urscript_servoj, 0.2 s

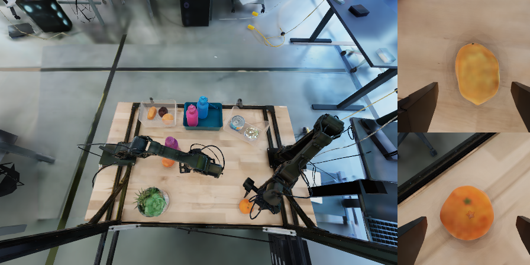R joints 51 76 35 -12 0 0, -246 -249 89, -45 39 -80, 65 76 0, 79. L joints -13 134 114 -76 -10 -110, -70 31 78, 21 4 -98, 12 -99 -1, 65. Camera -256 21 933, 42 1 -91, 2 -100 0
servoj([0.8864, 1.3238, 0.6085, -0.2157, 0.0025, 0.0065]) # right
rq_move(2) # right
servoj([-0.2271, 2.3331, 1.9852, -1.3203, -0.1690, -1.9123]) # left
rq_move(46) # left

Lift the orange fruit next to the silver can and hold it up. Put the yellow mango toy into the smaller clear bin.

servoj([0.8814, 1.3242, 0.6032, -0.2132, 0.0035, 0.0052]) # right
rq_move(0) # right
servoj([-0.2269, 2.3331, 1.9849, -1.3186, -0.1690, -1.9123]) # left
rq_move(43) # left
